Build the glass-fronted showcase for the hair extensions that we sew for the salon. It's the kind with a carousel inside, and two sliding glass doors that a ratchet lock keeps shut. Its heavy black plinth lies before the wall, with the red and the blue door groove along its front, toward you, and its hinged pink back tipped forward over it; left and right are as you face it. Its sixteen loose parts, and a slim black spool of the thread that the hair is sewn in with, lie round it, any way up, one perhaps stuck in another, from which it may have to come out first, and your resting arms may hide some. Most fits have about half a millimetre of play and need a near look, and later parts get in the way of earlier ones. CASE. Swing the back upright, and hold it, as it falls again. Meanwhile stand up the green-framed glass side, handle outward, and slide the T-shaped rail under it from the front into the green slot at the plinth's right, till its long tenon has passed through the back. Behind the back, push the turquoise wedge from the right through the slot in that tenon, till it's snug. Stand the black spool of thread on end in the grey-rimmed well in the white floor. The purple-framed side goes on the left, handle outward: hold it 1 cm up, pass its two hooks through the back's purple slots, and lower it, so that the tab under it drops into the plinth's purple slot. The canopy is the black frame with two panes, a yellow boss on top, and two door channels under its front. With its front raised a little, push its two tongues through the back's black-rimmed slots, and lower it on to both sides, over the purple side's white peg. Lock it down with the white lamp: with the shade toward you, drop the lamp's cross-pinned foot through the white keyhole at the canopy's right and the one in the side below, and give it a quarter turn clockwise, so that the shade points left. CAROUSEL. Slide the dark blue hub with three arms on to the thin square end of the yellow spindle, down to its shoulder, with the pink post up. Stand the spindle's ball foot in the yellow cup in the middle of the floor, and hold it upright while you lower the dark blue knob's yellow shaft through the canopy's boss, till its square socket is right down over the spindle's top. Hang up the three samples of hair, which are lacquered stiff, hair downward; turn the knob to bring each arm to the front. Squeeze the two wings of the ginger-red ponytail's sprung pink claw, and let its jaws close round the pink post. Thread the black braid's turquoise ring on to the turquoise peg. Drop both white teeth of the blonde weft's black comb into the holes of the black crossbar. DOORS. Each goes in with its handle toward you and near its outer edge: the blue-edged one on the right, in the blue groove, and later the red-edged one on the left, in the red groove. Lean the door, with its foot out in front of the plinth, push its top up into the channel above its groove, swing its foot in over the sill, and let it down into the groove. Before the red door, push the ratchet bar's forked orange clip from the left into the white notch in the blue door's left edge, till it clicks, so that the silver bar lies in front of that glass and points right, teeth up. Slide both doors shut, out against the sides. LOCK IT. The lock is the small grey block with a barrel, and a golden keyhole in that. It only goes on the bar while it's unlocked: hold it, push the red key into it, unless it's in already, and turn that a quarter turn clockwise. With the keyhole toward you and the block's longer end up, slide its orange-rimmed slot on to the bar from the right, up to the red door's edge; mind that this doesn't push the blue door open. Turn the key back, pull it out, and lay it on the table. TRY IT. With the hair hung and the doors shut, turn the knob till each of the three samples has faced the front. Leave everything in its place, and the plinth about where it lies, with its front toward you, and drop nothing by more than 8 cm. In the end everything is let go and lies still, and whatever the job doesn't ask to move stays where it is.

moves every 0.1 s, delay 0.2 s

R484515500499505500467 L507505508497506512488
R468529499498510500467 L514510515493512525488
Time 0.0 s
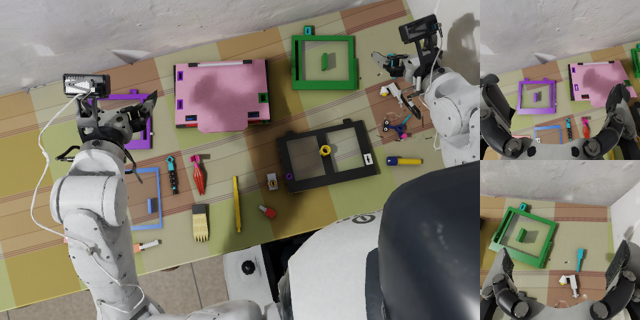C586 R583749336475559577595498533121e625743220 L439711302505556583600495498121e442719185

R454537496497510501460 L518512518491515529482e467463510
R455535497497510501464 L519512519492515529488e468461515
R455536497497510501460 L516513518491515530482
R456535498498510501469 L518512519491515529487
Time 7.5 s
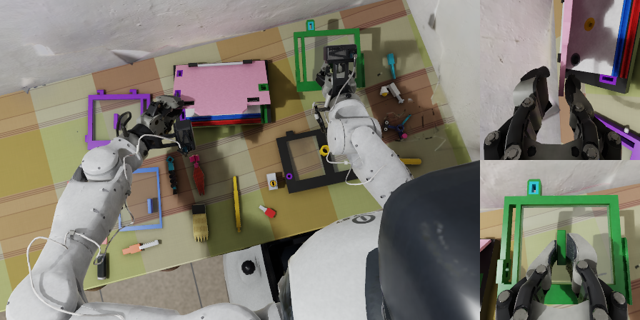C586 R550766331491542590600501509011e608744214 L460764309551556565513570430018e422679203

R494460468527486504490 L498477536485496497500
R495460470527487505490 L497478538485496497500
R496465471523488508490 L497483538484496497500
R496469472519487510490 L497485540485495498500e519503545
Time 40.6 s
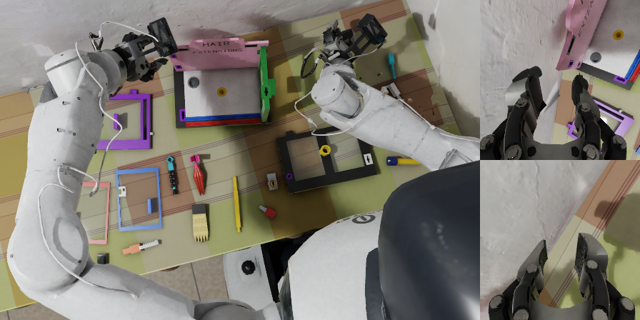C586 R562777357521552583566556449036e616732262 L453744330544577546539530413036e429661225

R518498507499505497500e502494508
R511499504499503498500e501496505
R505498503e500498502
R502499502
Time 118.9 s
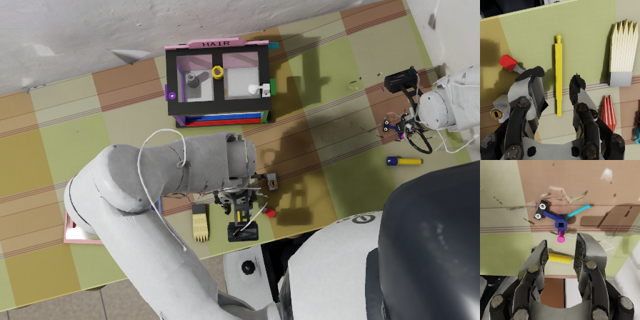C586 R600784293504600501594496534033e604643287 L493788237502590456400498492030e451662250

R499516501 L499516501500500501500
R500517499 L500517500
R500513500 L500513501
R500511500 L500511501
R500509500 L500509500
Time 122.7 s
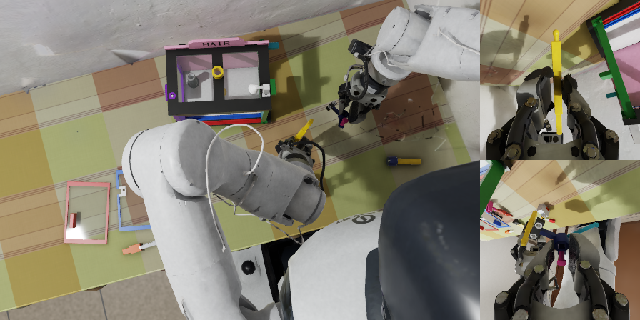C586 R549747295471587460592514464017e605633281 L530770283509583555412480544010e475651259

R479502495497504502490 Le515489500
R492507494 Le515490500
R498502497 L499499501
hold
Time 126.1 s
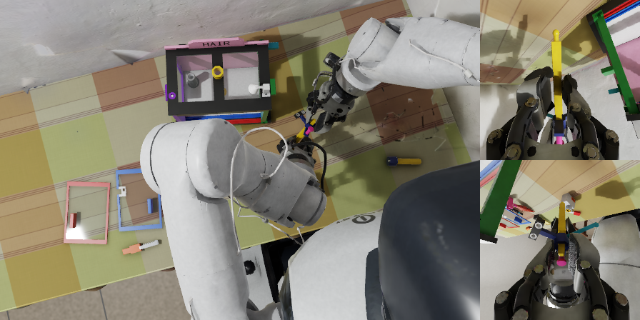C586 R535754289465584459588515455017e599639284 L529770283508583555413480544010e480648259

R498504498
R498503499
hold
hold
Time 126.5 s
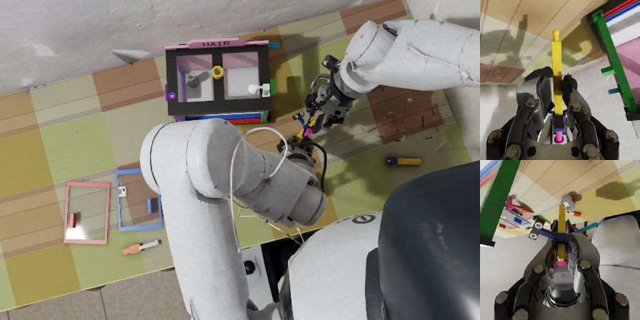C586 R534755289465584459588515455017e598640284 L529770283508583555413480544010e480648259

hold
R500500500499500500516
R500500500499500500516
R500500500500500500512
hold
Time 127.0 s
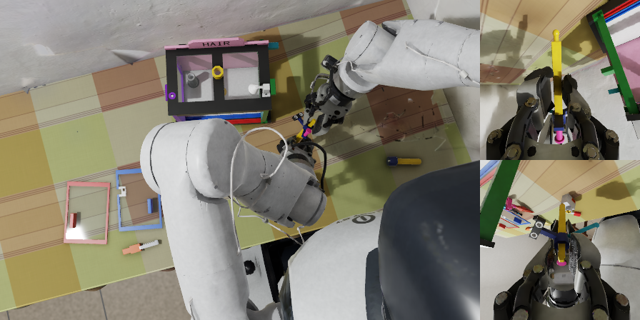C586 R534755289465584459588515455030e598640284 L529770283508583555413480544010e480648259

hold
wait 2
R505488505
R511477511
R516476512501494500500 L482499487495490497491e494490495
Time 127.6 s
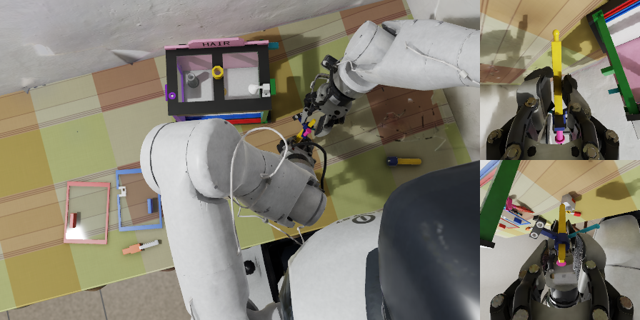C586 R535753289465584458588514455032e599639284 L529770283508583555413480544010e480647259

R521480506502487500500 L464499474489480495491e478486490
R525486499503480499505 L456498481492479496491
R528489495504474499505 L458497492497480495491
R529491492504471499507 L456501497501480495491
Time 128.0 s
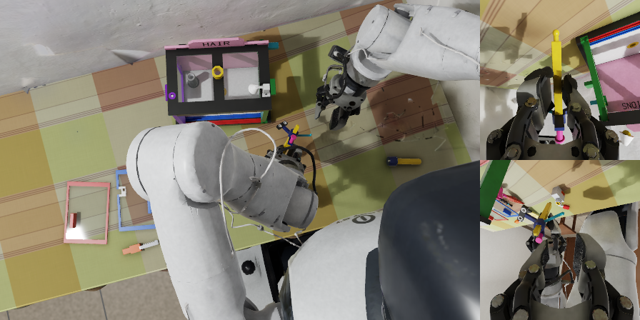C586 R543745290474585454595514473033e601634281 L518770276502588547404488526010e473645256

R529492491504471498505 L454503500503480495491e469504488
R530496490504471498500 L454510503507482497491e475513492
R530500490503471498500 L454513510511485499491
R530506489503471498500 L455520510513487499491
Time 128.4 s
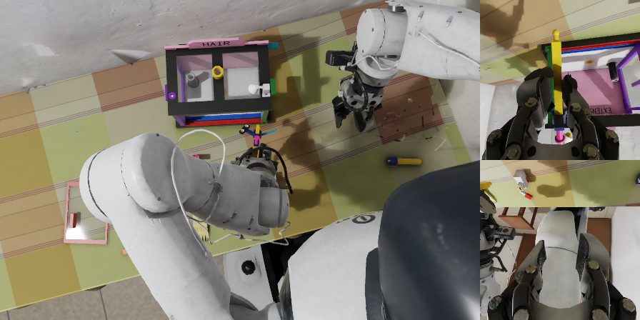C586 R555742286497588453597513518040e599631278 L500770278495584553400494498010e460648252

R530512488503470498500 L456522514516489501491
R529518488503471498500 L473516505508493501491
R527522489503473498500 L491508498
R527527489503474498500
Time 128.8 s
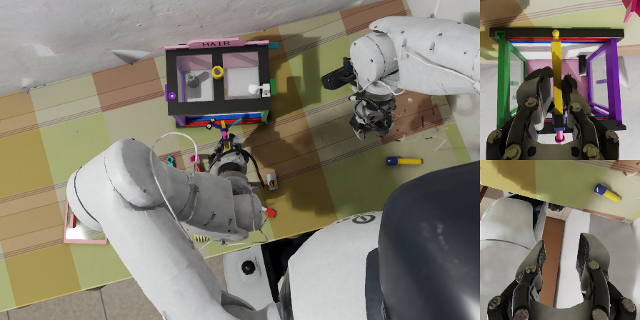C586 R567747281519590461580508559040e595629276 L484776283486574566401497483010e453658251

R528532488502474498500
R529538487502473497500
R529542487502473497500
R530544485501473497500e480527510
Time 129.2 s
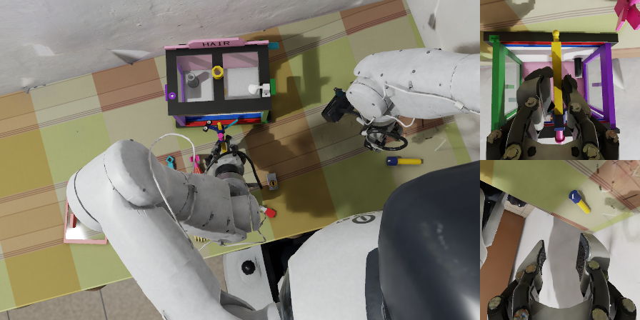C586 R578760277534591477551502586040e588633277 L484777283486574566402497483010e452660251

R530544486501474497500e483533512
R529545484501474497500
R530545485501473497500
R519526488500485498500e491527507
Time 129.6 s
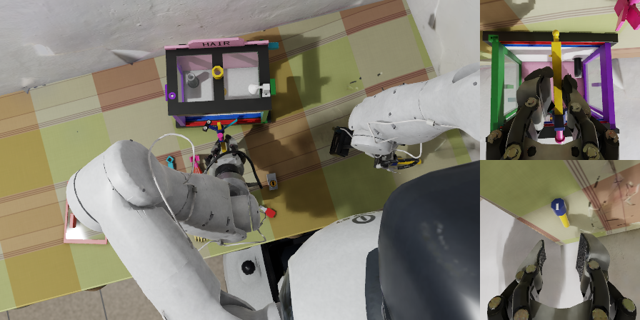C586 R590781272542591500507497600040e580644280 L484777283486574566402497483010e452660251

R509507492499497498500e504510507
R500501499
hold
hold
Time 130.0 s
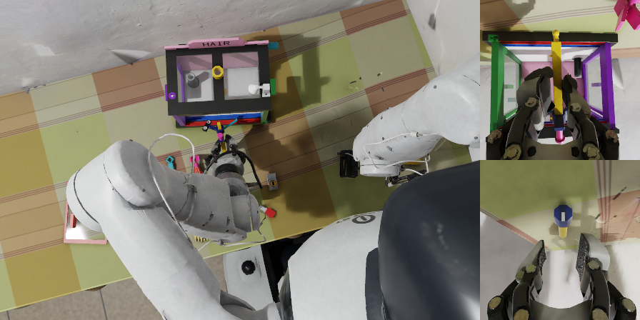C586 R594785269544590503499497600040e576651281 L484777283486574566402497483010e452660251

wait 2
R500509501
R500516502
R501517502e510520512
R501513502e515517513
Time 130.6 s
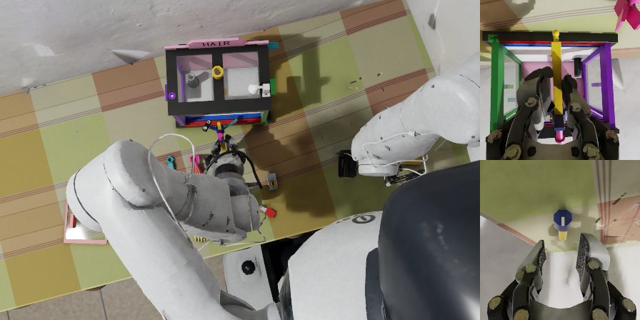C586 R593788270544590503499497600040e577654282 L484777283486574566402497483010e452660251

R500511498
R500509499
R500508500
R501507501e509509506
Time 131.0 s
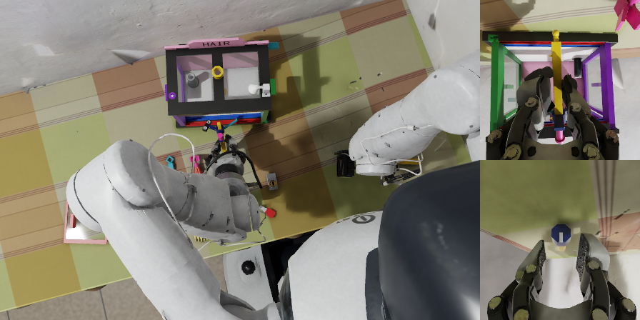C586 R593793270544590503499498600040e580660286 L484777283486574566402497483010e452660251

R501507501e510510507
R500507499
R500506499
R500503500500500500460
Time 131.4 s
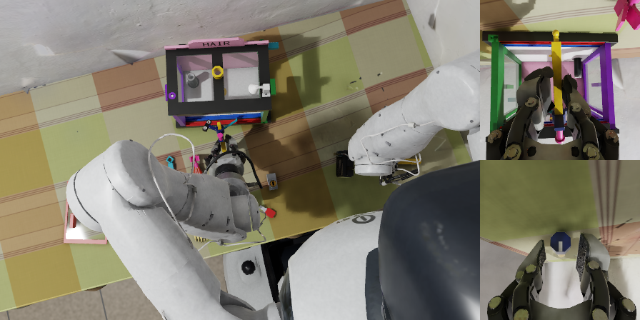C586 R594796270544590503499497600040e582663287 L484777283486574566402497483010e452660251

R501501501500500500460
R501500501501500500474
R501500501501500500476
R501500501500500500476
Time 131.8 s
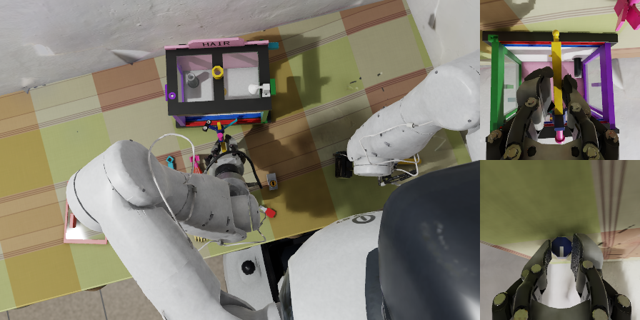C586 R593796270544590503499497600025e582664287 L484777283486574566402497483010e452660251

R501500500500500500476
hold
hold
hold
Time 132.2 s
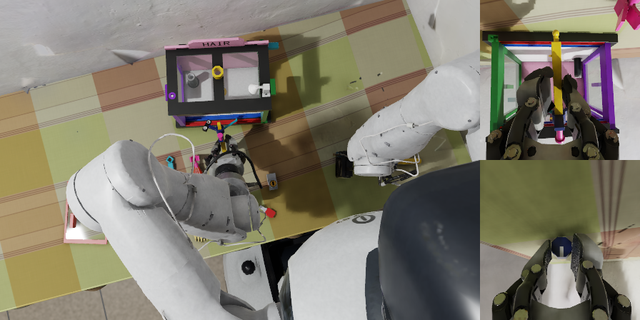C586 R594796270544590503499497600025e582662287 L484777283486574566402497483010e452661251

hold
R500486501 L503503505501500501491
R500471501 L505507510503500501491
R492462504500500503490 L501507529503501500491
R485460506500500505490 L494505545503501500491
R475457511500499509490 L493499548510500502491
R467456514500499512490 L496499539514500503491
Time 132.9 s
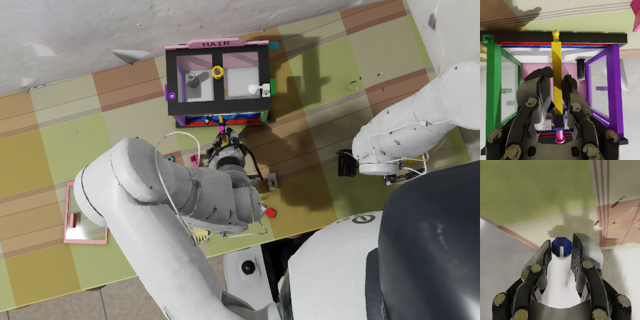C586 R592783271541591502499498600025e586650285 L484779294486571569402497482010e454664253

R463455516500499513490 L500504528513501503491
R463455516500499513490 L500504526514501503491
R464454516500499513490 L501503524512500502491
R465454516500499513490 L501503522509500501491
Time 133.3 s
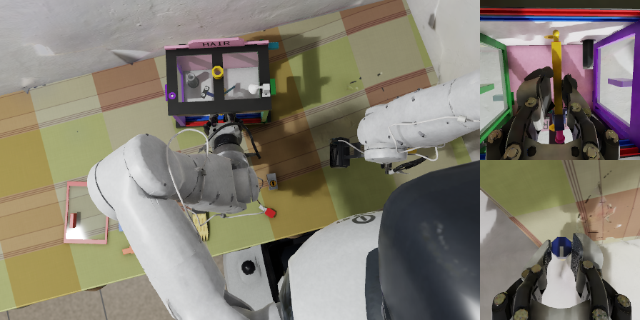C586 R578765276525597501498499600025e596633279 L482778309483554582402497482010e457670254

R464455516501499514490e524472479 L501502523508501501491e502517499
R463455516501499514490e522476479 L500502523507501501491e501517498
R464454517501499513490 L499501513504500501491
R464454516500499513490 L500501503
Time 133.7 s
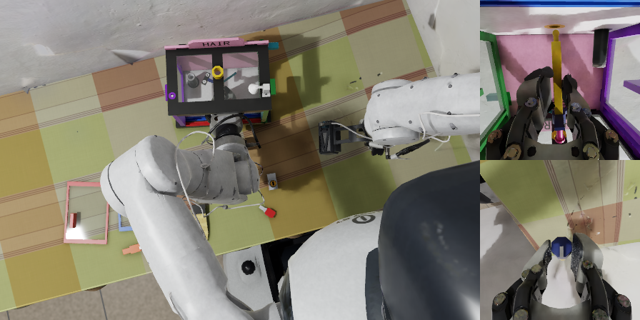C586 R564747281506600501497500600025e607622272 L482779319483544588402498482010e459677255

R463458516500499513490 L502501500
R462461516500499514490 L502500500
R462465516500499514490 L502499500
R462468516500499514490 L503500500
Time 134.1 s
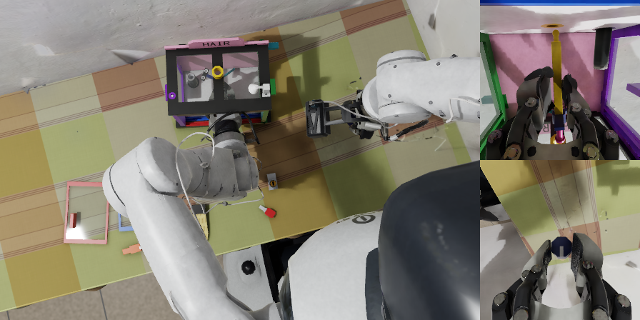C586 R550730287487599500495500600025e614618268 L482779320482543589402498481010e459679254

R460473516500499515490 L502500500
R458476516499499516490
R454481517498498516490
R451484519499498518490e490513514 Le495503497
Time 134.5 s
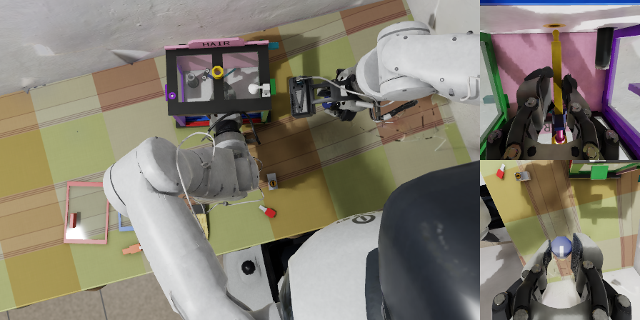C586 R534719294466594499494499600025e616620270 L482779320483543589402498482010e459679254

R449491519499499518490 Le494503496
R450497518498499518490 L498501499
R449503518498498519490
R448506518498498519490
